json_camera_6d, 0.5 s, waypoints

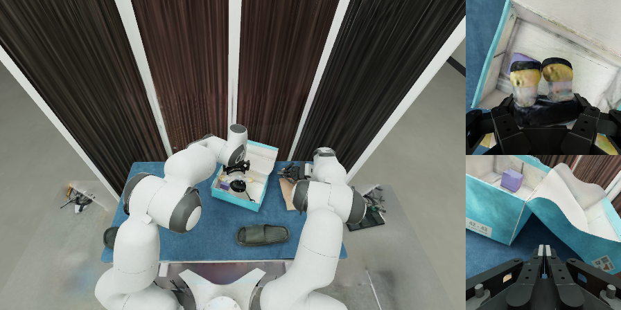R 279 106 1282, -84 4 54, 15 -94 29, 1. L 15 96 1171, -2 63 78, 100 -4 6, 68. Camera 1136, 2 -63 -78
{"right": {"position": [0.279, 0.106, 1.282], "rotation": [-0.522, -0.327, -0.788, 0.149, -0.944, 0.294], "gripper": 0.001}, "left": {"position": [0.015, 0.096, 1.171], "rotation": [-0.070, -0.774, 0.629, 0.997, -0.043, 0.058], "gripper": 0.068}}

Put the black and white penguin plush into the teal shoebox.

{"right": {"position": [0.279, 0.106, 1.283], "rotation": [-0.521, -0.327, -0.788, 0.149, -0.944, 0.294], "gripper": 0.000}, "left": {"position": [0.058, 0.145, 1.248], "rotation": [-0.197, -0.760, 0.620, 0.980, -0.137, 0.143], "gripper": 0.027}}
